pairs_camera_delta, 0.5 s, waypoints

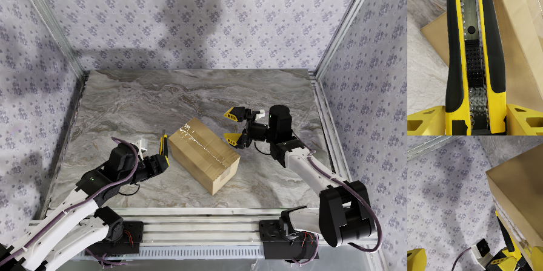R 80 -34 872, -90 -21 39, 5 82 56, 76. L -141 99 860, 58 -11 81, 72 -40 -57, 39. Camera 957, 0 -50 -86

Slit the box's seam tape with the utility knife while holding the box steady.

R: position x=-23 y=-22 z=-25 rotation rx=+8.4 ry=-3.6 rz=+7.2 grip=-1 | L: position x=+38 y=-55 z=-36 rotation rx=+4.7 ry=+7.8 rz=-7.6 grip=-39
